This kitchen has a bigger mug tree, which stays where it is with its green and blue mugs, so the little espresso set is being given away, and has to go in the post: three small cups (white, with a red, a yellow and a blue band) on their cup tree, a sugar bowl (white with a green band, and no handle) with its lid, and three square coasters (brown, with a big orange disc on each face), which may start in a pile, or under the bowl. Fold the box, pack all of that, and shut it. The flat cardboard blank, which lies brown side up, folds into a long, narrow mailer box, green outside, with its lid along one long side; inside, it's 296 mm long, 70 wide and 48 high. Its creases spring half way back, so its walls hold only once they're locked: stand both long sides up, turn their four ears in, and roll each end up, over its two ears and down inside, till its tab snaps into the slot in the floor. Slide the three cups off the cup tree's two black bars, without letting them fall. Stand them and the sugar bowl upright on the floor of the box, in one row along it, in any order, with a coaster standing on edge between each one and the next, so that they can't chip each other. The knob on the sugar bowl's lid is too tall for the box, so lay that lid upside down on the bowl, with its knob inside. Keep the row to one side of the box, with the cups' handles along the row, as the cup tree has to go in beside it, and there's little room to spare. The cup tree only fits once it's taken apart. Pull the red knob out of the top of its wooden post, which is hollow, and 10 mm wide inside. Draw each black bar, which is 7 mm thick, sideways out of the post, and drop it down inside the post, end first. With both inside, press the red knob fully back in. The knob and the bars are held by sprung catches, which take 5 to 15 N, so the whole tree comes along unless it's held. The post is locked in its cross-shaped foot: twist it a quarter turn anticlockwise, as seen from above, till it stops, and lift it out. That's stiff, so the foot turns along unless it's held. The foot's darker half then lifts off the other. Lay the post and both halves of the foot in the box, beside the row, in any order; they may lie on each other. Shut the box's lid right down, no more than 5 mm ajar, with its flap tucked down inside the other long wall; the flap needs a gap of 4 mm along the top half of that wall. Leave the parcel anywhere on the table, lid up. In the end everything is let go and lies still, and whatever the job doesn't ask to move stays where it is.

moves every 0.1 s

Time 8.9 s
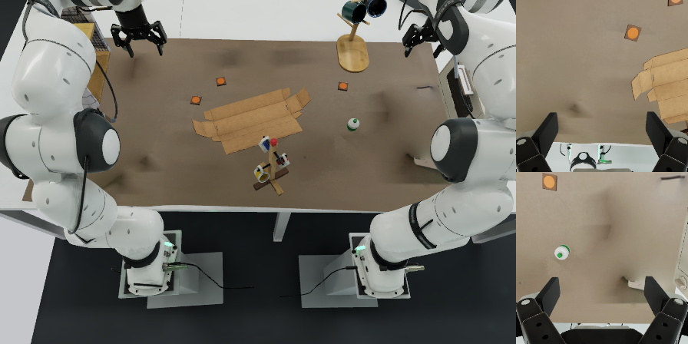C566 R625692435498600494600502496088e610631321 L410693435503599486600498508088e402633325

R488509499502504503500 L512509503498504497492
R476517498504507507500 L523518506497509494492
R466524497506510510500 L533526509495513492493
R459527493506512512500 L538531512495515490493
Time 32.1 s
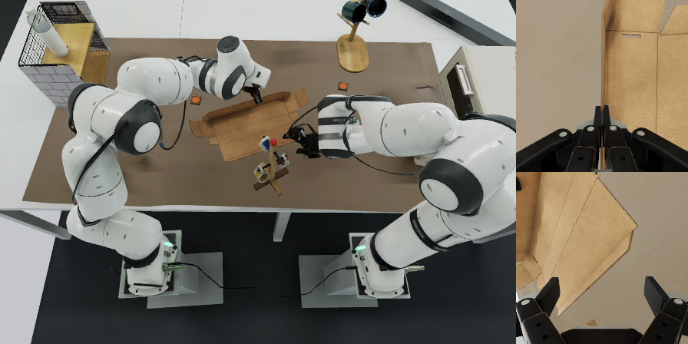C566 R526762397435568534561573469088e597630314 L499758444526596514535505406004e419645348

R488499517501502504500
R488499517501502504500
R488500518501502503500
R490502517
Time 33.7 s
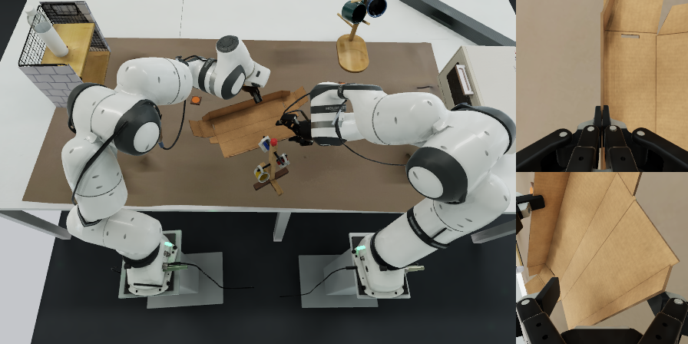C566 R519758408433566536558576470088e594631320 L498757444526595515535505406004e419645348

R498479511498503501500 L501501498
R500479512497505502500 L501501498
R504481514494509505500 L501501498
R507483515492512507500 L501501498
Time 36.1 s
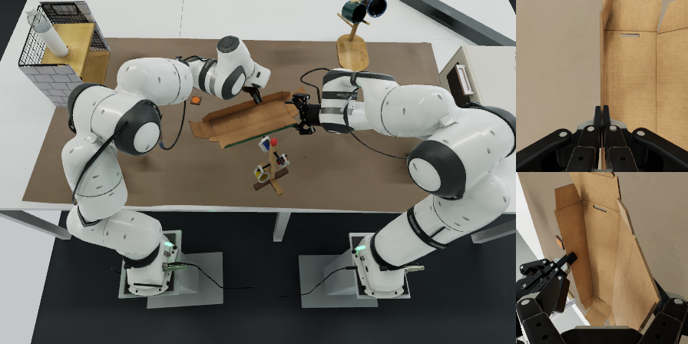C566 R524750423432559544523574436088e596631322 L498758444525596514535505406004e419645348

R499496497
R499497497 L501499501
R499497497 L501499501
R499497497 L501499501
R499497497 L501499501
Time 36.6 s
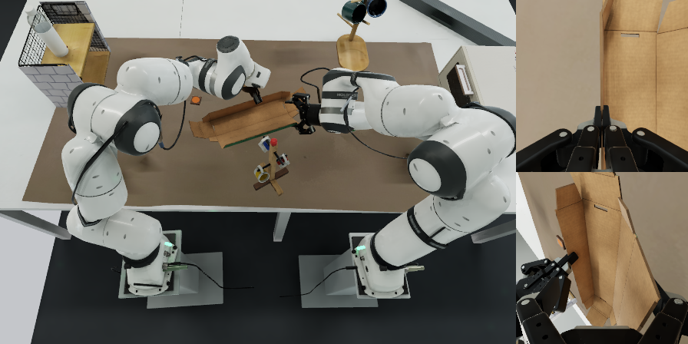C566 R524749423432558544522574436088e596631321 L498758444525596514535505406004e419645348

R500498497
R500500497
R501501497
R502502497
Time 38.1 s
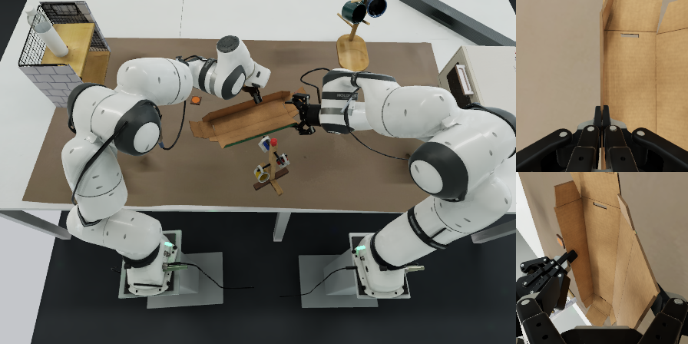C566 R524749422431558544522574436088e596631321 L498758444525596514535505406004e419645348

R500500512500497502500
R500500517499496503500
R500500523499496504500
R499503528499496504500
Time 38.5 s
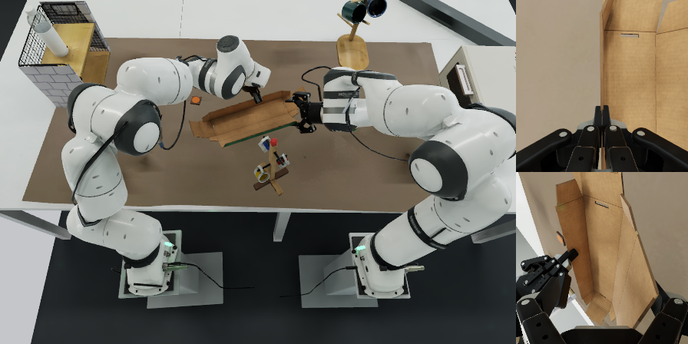C566 R524748423430558541523574436088e596631321 L499757444526596515535505406004e419645348

R498507531498496504500
R496512532497496504500
R495517533497495504500
R494519533496495504500
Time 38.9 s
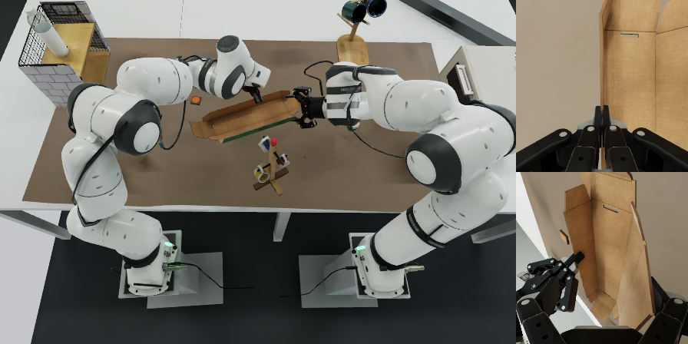C566 R524747428426556537523573436088e596632325 L499757444526596515535505406004e419645348

R493520534496496503500
R493520534495497502500
R492519533494497502500
R491517532493497502500
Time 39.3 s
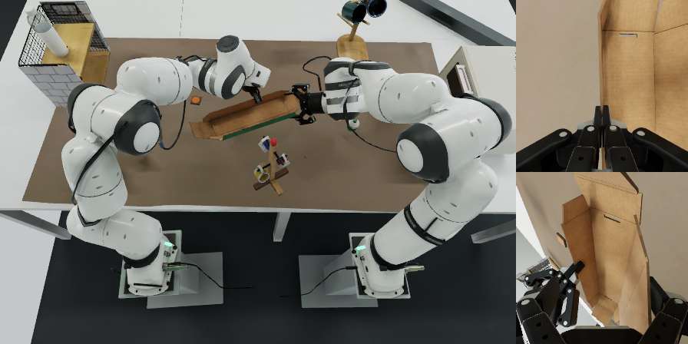C566 R523750433424557532524570433088e594635331 L498757444526596515535505406004e419645348

R492516531492496502500
R492514530492497501500 L501501499
R492513529491497501500 L501501498
R492513529491497501500 L502501498
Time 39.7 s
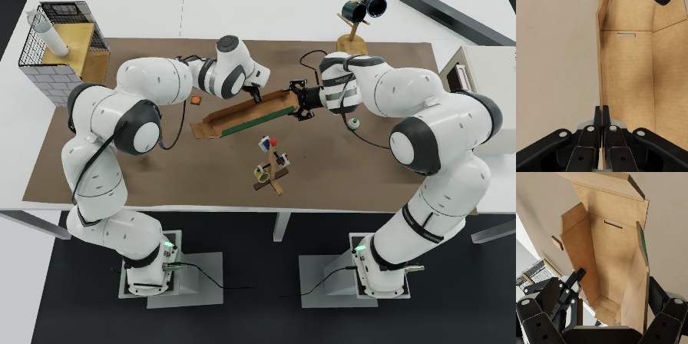C566 R522752437423559525526564428088e592637336 L498757444526596515535505406004e419645348

R492513528491497501500 L502501498
R493514528491498500500 L502501498
R493516528492498500500 L502501498
R494517526492499499500 L502501498
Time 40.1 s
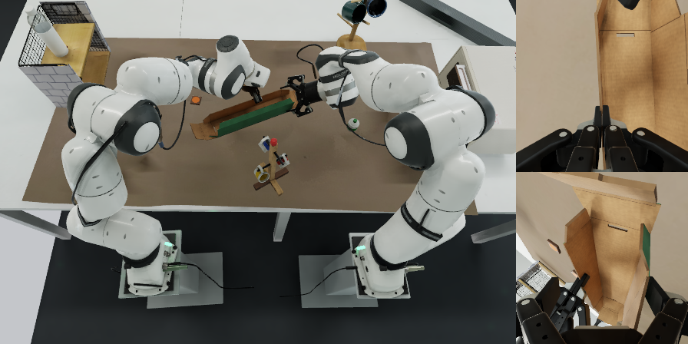C566 R520752440424562519527557423088e591639339 L498757444526596515535505406004e419645348

R494517524492499499500 L502501498
R496517521490499498500 L502500498
R496517519490498498500 L502500499
R497518518489498498500 L502500499
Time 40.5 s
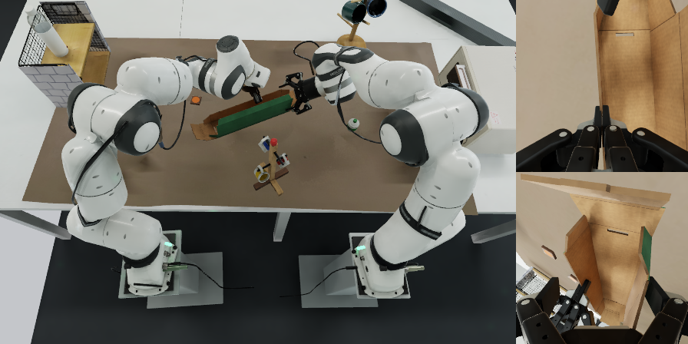C566 R520753442425565514529551419088e590641342 L498758444526596514535505406004e419645348

R497519518488499498500
R498520517488499497500
R498520517488499496500
R498521516488499496500
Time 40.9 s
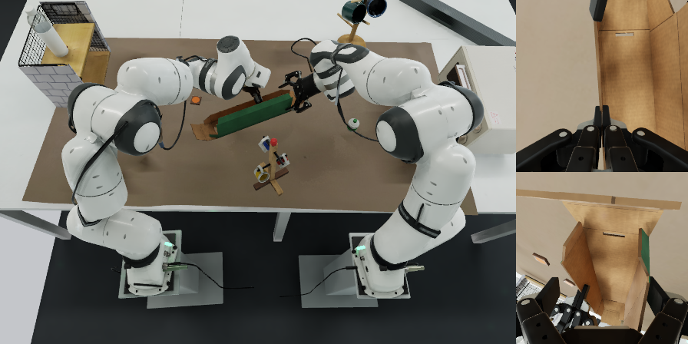C566 R520755442427569505530538413088e589643345 L499758444526596514534505406004e419645348

R498521516488499496500
R498521516488499496500
R498522516488499495500
R498523514487499495500
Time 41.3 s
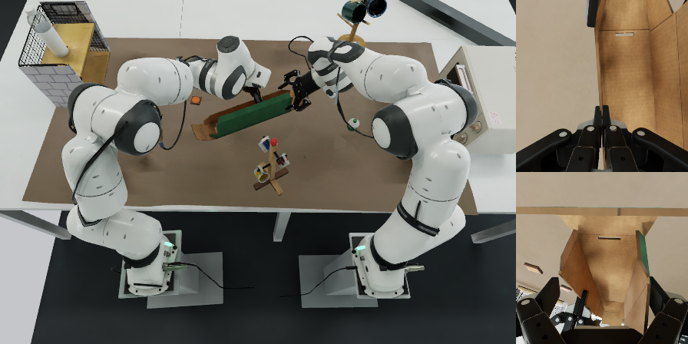C566 R520756443430571498531528409088e588645347 L499758444526596514534505406004e419645348

R499524512486499495500
R499525510485499495500
R500526509485499494500
R500526508485499494500
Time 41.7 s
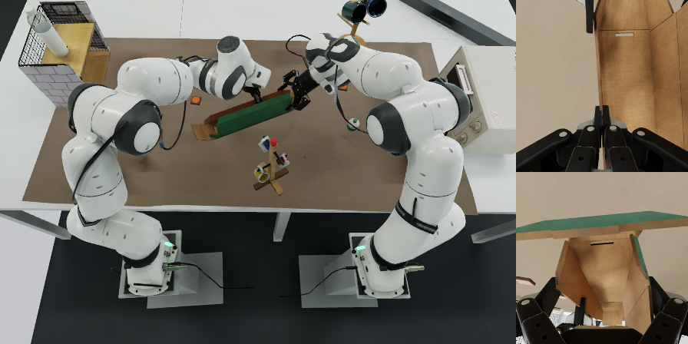C566 R520758442433573488532514406088e587648351 L499758444526596514534505406004e419645348

R500527507485498493500
R500524508489498495500
R500522509493498497500
R500520509496498498500
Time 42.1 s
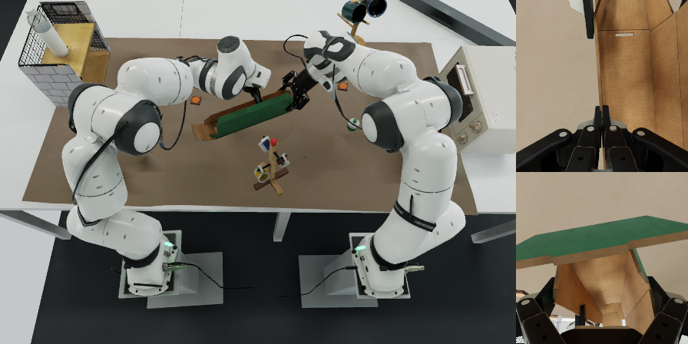C566 R520760442436574479532502405088e585652355 L499758444526596514534505406004e419645348

R501518509498498498500
R501517509
R501517509
R501516509
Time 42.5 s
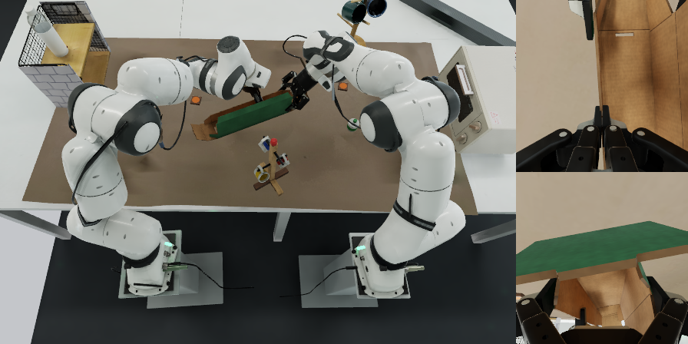C566 R520762442437574478533501406088e585653356 L499758444526596514534505406004e419645348

R500514508
R500510506
R499504503
R499499501
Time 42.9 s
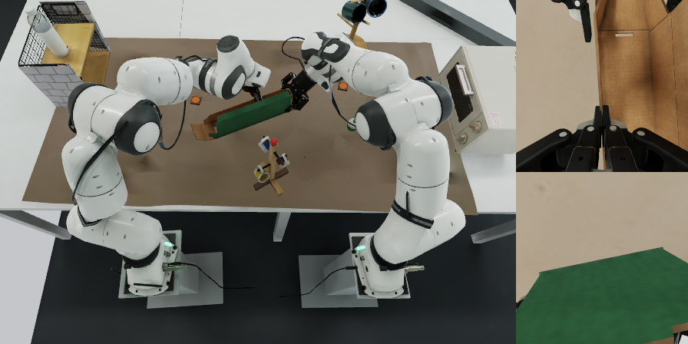C566 R520766444438575477534499406088e584656359 L499758444526596515535505406004e419645348

R500496499
R500496499
R500496499
R500496499
R500496499
R500496499
R500496499
R500496498
R500496498
R500497498
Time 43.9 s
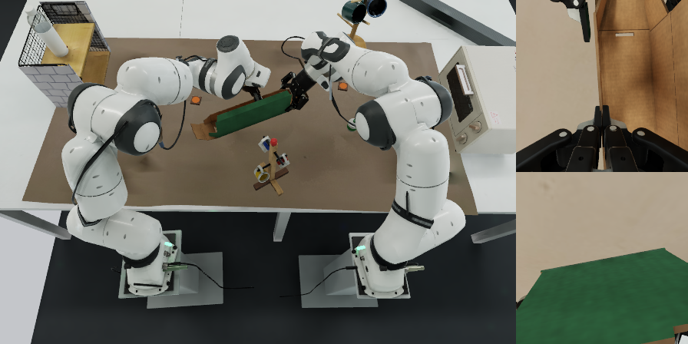C566 R520765445438575477534500406088e584656359 L499757444526596515535505406004e419645348

R500498498
R501499497
R501501497
R501501497
R501501497
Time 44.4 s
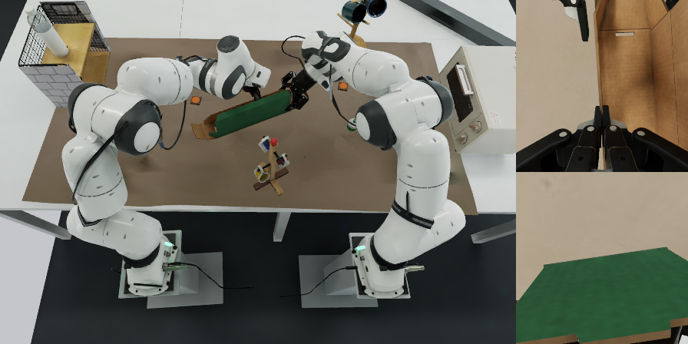C566 R520765444437575477534500406088e584656358 L499758444526596514534505406004e419645348

R500501498
hold
hold
hold
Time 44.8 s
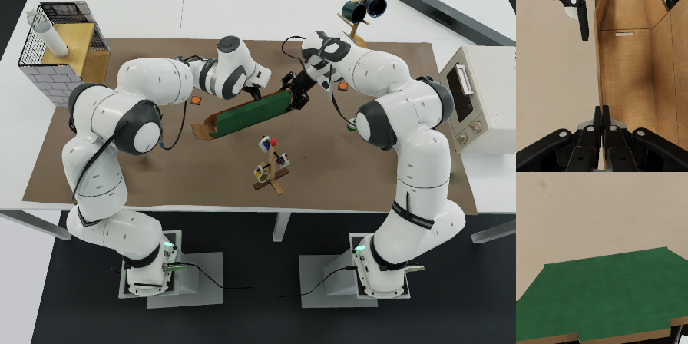C566 R520765444438575477534500406088e584656358 L499758444526596514534505406004e419645348

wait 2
R500501501499499500500 L498501501499498500497
R501503503499497500500 L498504502498497499497
R501504505499495500500 L498506503497495499497
R502505506499493500500 L498507504496494498497
R501505507499493501500 L498506505496495498497
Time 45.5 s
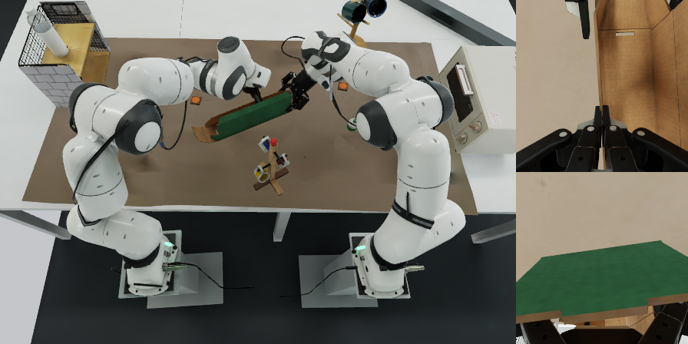C566 R520765444438575476536500407088e584656358 L499759443526596512538502408004e420646348

R501505507499494501500 L498503506498497499497
R503507505499495501485 L498502506
R505507502499496501485 L498500505
R505507501499496501485 L498500505
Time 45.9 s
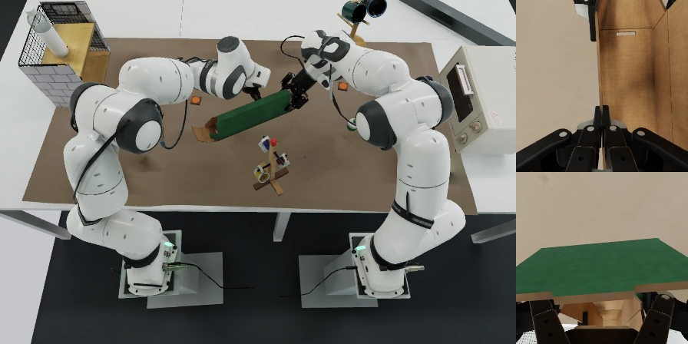C566 R520764444439575475537499407074e584656358 L499760443526596511539500408004e420646349

R504507502500497501500 L499499505
R504508502500496501500 L499499505
R504508502500496501500 L499499505500499499523
R504508502500496501500 L499499505500499499523
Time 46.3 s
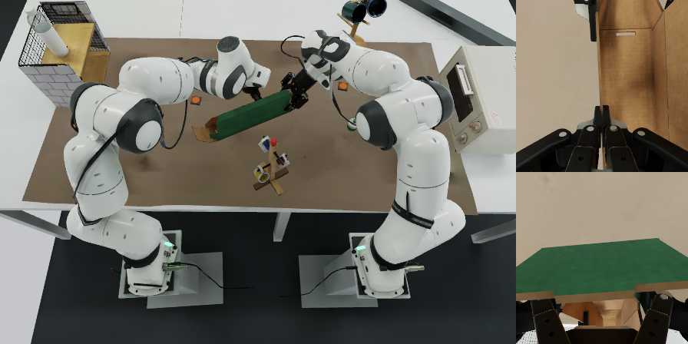C566 R520764444439575475537499407073e584656358 L499760443526596511539500408004e420646349

R504508502500496501500 L498499505500499500522
R504508502500497501500 L498500503500500500509
R503508502500497501500 L499500499
R503507503 L499501497
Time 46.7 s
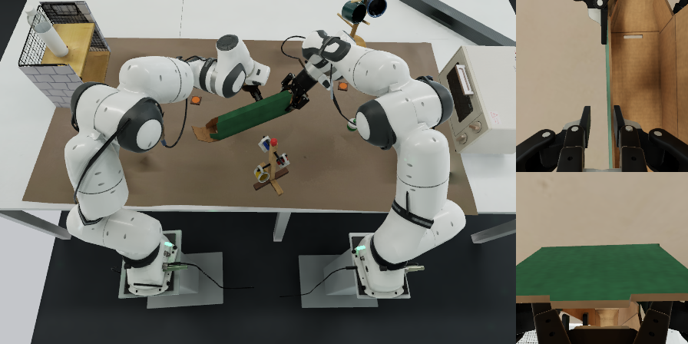C566 R521765443438574474539500408073e584656359 L499760445527596512540500408027e420647350

R501505504 L499500497
R500504504 L499500497
R500504503 L499500498
R500504503 L499500498
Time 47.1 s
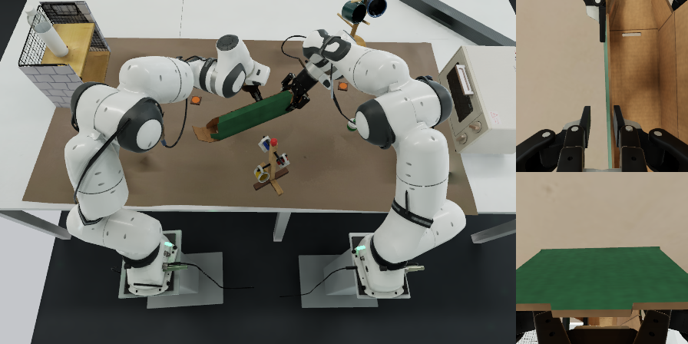C566 R521765444438574473540500408073e584657360 L499760445527596511540500408027e420647350

R500504502
R500504502
R500504502
R500504502
R500504502
R500504502
R500504502
R500504502
R500504502
R500504502
R500504502
R500504502
R500504502
R500504502
R500504502
R500504502
R500504502 L498488499
R500504502 L497478498
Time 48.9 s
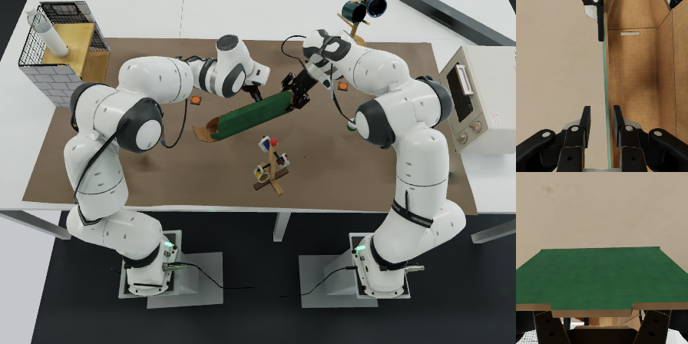C566 R521765444438574473540500408073e584657360 L499759444526596511540500408027e419646349

R500504502 L484477490500499499500
R500504502 L472480482500499498500
R500504502 L464487478500498498500
R500504502 L458493474501498498500
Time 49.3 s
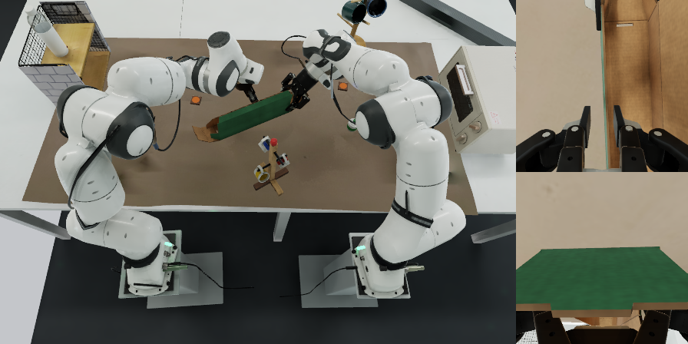C566 R521765444438574473540500408073e584657360 L492753441527596511540499408027e416641343

R500504502 L457495474502498497500
R500504502 L457495473502498497500
R500504502 L468496480502498498500
R500504502 L468495481503498498500
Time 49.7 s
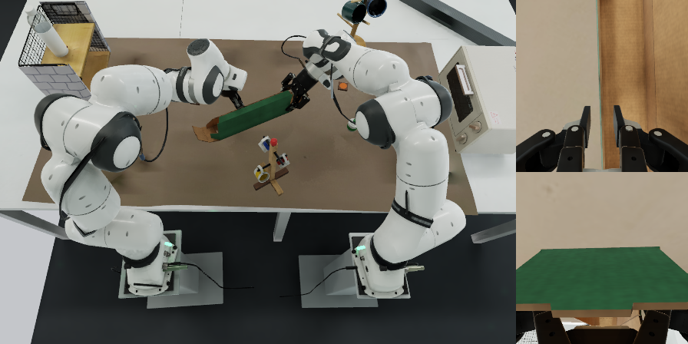C566 R521765444438574473540500408073e584657360 L481753434529595511541499409027e413636334

R500504502 L468494481503498497500
R500504502 L464495479503498496500
R500504502 L470496484503498498500
R500504502 L469495483503498498500
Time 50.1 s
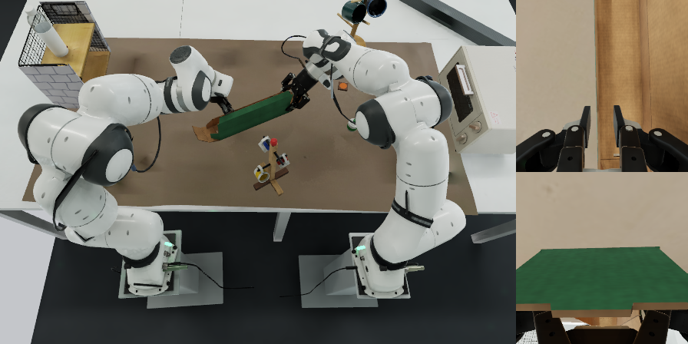C566 R521765444438574473540500408073e584657360 L470752427532594513542498409027e411633324

R500504502 L468494481503498498500
R500504502 L466494479503498498500
R500504502 L462496474503498499500
R500504502 L462497470503498499500
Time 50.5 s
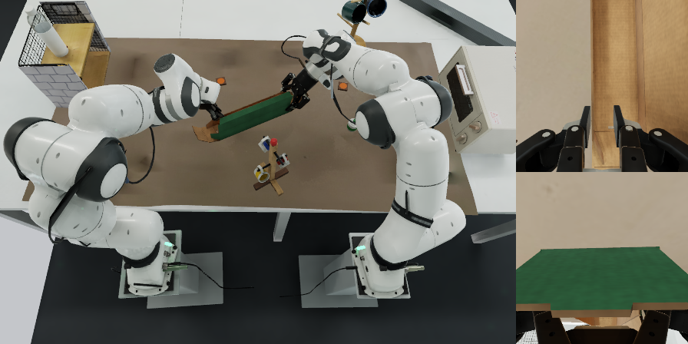C566 R521765444438574473540500408073e584657360 L461752420533593514543498410027e410631315

R500504502 L471496476
R500504502 L473497474
R500504502 L474497472
R500504502 L481497478
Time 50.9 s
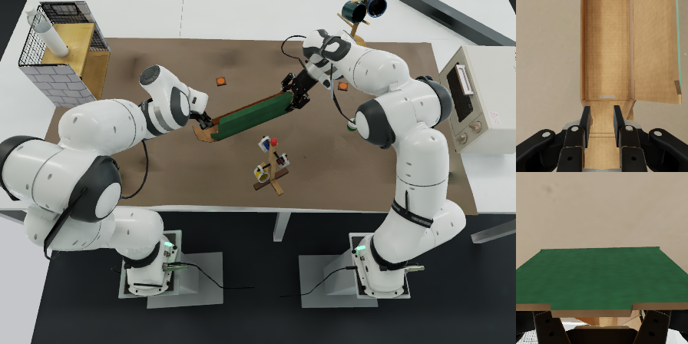C566 R521765444438574473540500408073e584657360 L453752413533593515543500410027e409630306

R500504502 L489496486
R500504502 L497494494
R500504502 L503494500
R500504502 L504495502
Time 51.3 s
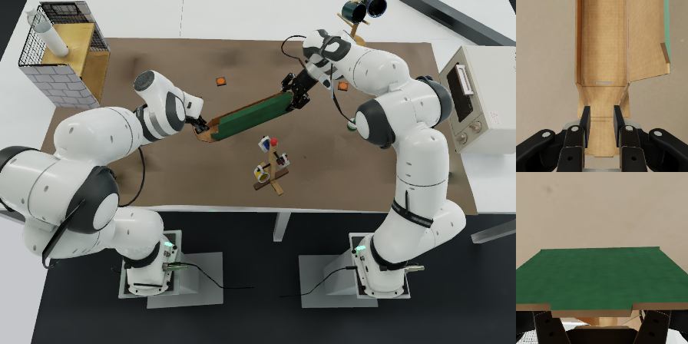C566 R521765444438574473540500408073e584657360 L449753409532593516544501410027e408630301

R500504502 L505496502500501498540
R500504502 L504496502500501498540
R500504502 L504496503500500498540
R500504502 L503496503500500499540
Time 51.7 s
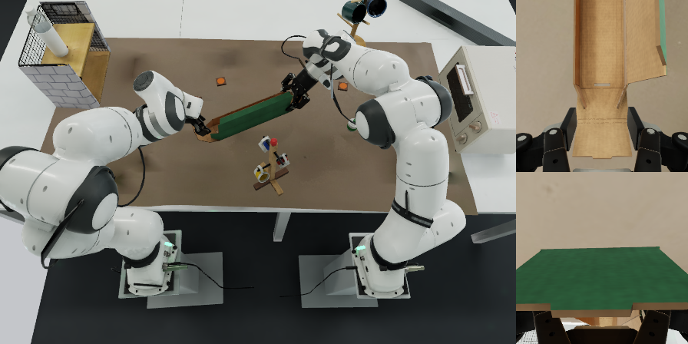C566 R521765444438574473540500408073e584657360 L450752409533593516543500410062e408630301

R500504502 L502497503500500499533
R500504502 L502498503500500500520
R500504502 L501499502500500500507
R500504502
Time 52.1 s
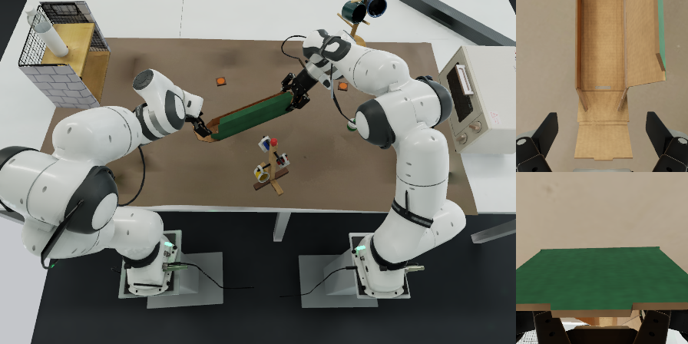C566 R521765444438574473540500408073e584657360 L450751410534593516543500410088e408630301

R500504502
R500504502
R500504502
R500504502
R500504502
R500504502
R500504502 L500509500
R500504502 L501518501
R500504502 L501526501
R500504502 L502532502
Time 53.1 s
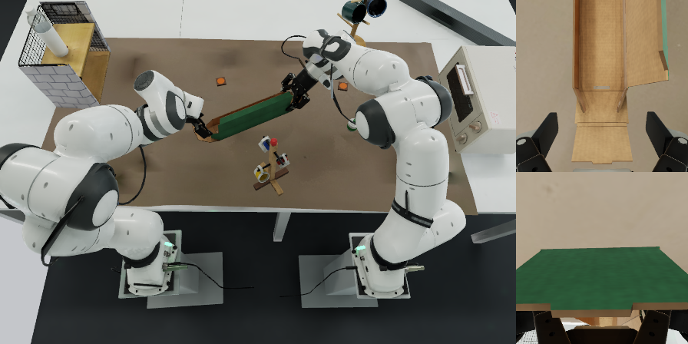C566 R521765444438574473540500408073e584657360 L451754409534593515543499410088e408630303

R500504502 L501535503
R500504502 L501536503
R500504502 L500527502
R500504502 L500518502
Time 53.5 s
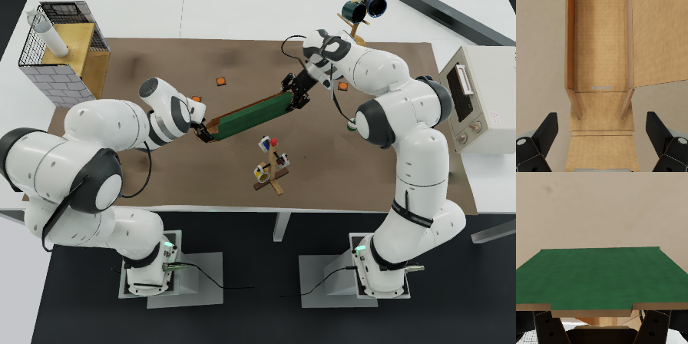C566 R521765444438574473540500408073e584657360 L451762410534593515543498410088e408630310

R500504502 L500510502
R500504502 L500504503
R500504502 L500501503502500501484
R500504502 L499499503502500501485
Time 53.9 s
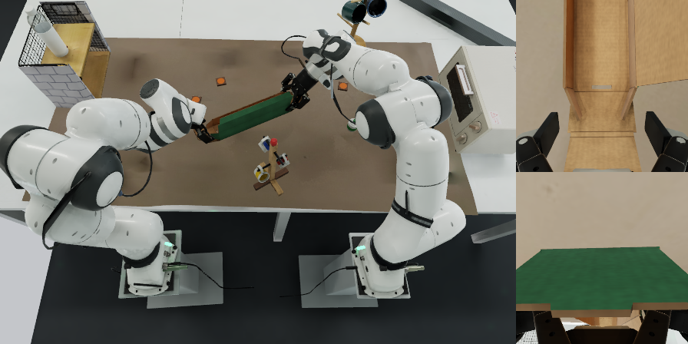C566 R521765444438574473540500408073e584657360 L451763410534593515543499410079e409630312

R500504502 L499497501502500501470
R500504502 L498496501502500501484
R500504502 L498494501502500501473
R500504502 L498493501502500501487
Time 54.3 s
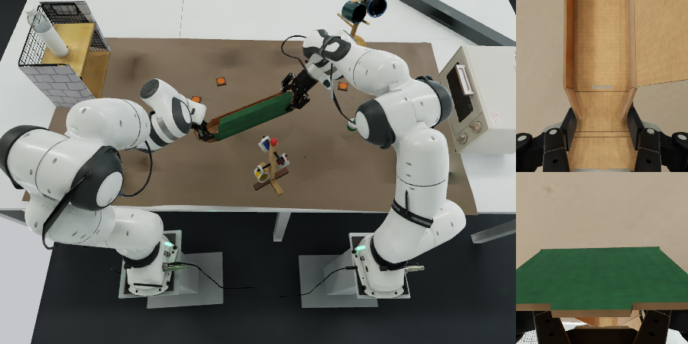C566 R521765444438574473540500408073e584657360 L451763410534593515543499410049e409630311

R500504502 L499493501501500501481
R500504502 L500493501501500501492
R500504502 L501494501501500501489
R499504502 L503494502501500501495
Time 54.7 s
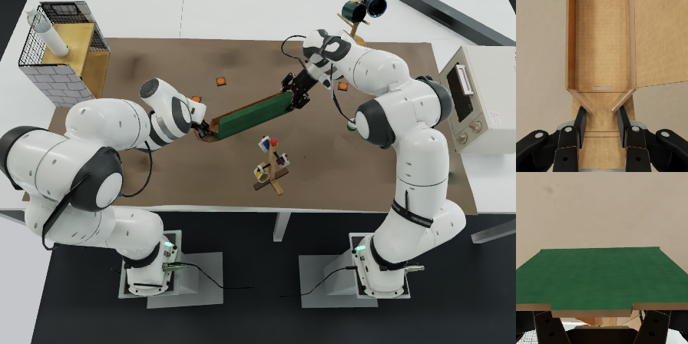C566 R521765444438574473540500408073e584657360 L451762410534593516543499410034e409630311

R499504502 L505495503501500501495
R499504502 L507495503
R499504501 L509496504
R499504501 L511497504
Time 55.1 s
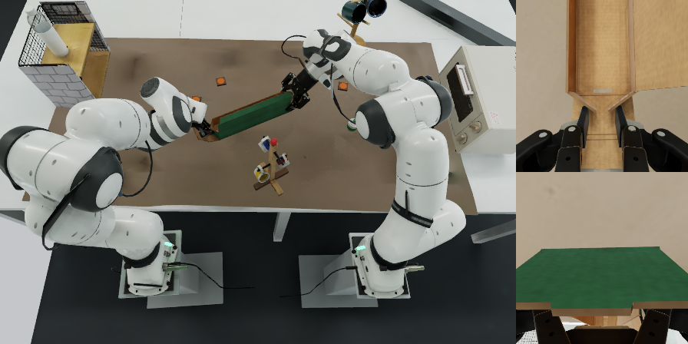C566 R522765444438574473540500408073e584657360 L452761411534593516543500410031e409630311

R499504501 L507486503
R499504501 L503476501
R499504501 L498470498498495500500
R499504501 L493466495496491498500
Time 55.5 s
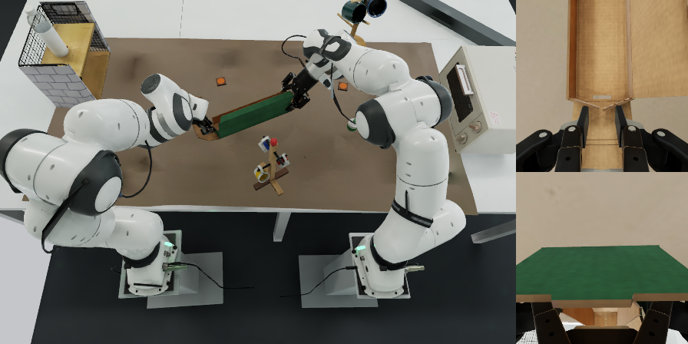C566 R522765444438574473540500408073e584657360 L454758412535592516543500410031e409630309

R499504501 L486468493494484496500
R499504501 L480474491492480495500
R499504501 L477479489491477495494
R499504501 L476484486490475494494
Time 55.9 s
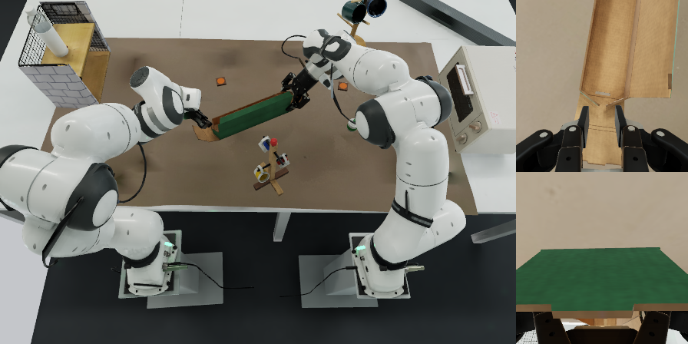C566 R522765444438574473540500408073e584657360 L451749411538591516559490420027e408630301

R499504501 L476488484489474493494
R499504501 L477489483489474493500
R499504501 L476491482488474492500
R499504501 L476493482488474492500
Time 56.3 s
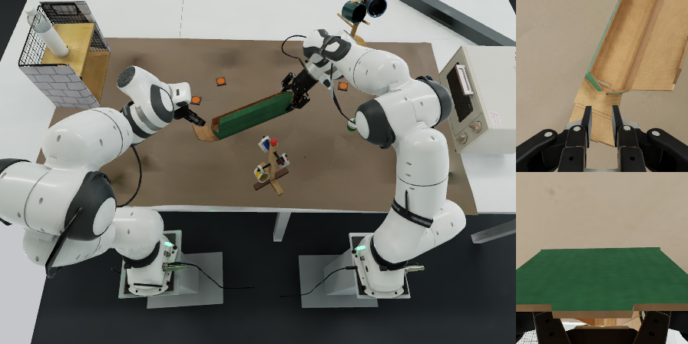C566 R522765444438574473540500408073e584657360 L445746409541590516575477438024e407630296

R499504501 L476495482488474492500
R499504501 L476498482488474492500
R499504501 L477501482487474492495
R499504501 L478504483487474492495
